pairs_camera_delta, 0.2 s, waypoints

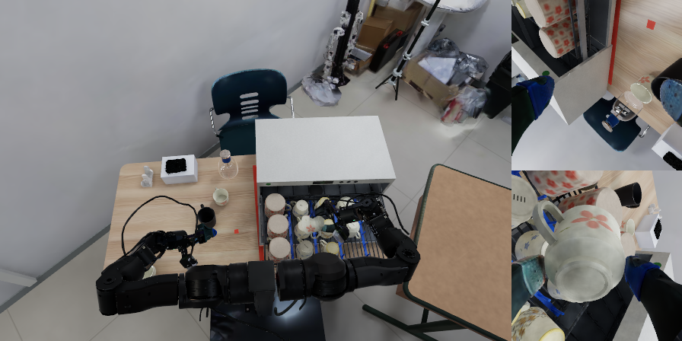R 216 186 1069, -81 30 51, -55 -70 -46, 64. L -173 231 1051, 67 5 74, -71 37 61, 91. Camera 1263, -2 -49 -87

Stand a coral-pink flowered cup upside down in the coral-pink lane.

R: position x=+66 y=-13 z=+11 rotation rx=-0.8 ry=+14.6 rz=-0.8 grip=-41 | L: position x=-43 y=+31 z=+20 rotation rx=-4.1 ry=-16.2 rz=-6.9 grip=+1
